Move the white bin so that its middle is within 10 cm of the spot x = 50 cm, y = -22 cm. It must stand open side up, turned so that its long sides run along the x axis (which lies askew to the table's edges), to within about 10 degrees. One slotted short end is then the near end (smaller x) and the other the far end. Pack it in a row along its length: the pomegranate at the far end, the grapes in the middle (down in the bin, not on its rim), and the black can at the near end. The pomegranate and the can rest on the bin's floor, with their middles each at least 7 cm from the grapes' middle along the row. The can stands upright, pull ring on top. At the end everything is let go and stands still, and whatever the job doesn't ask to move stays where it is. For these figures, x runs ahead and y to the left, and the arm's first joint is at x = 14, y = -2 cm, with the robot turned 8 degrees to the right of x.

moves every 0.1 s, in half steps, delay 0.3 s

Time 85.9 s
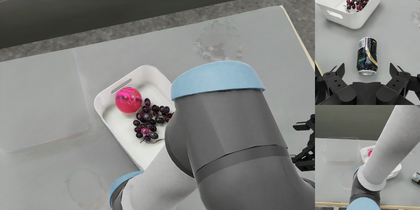C561 R581729356440575527541500591085

hold
hold
hold
hold
hold
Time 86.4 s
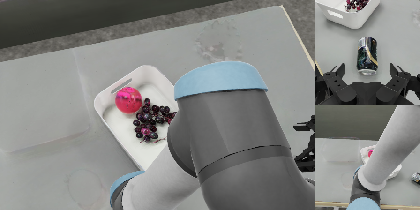C561 R581730355439575527541500591085

hold
R493510503500500502500
R489520504
R483530507501502504500
R476538508
R479532507
R477534506
R477536506501502504500
R474540508
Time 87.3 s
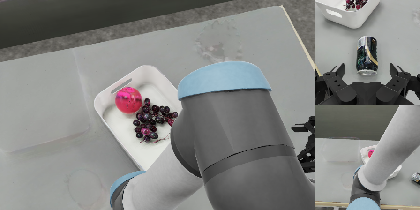C561 R580733356439574528541500591085

R474544510
R472544510501502504500
R474542508
R474538508501502504500
R477536506
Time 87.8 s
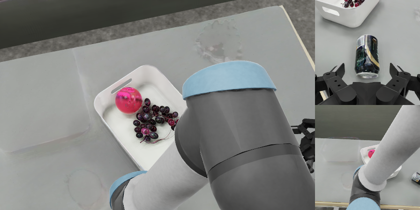C561 R577739357438573529542499591085

R479534507
R481532505
R481528505
R483526505
R483524505
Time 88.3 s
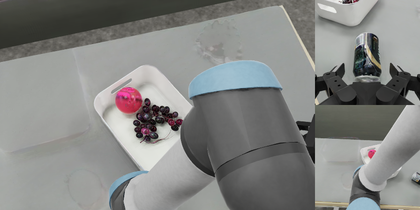C561 R575744358437572530543499590085

R485522506
R485520504
R487518504
R488518502
R488516502
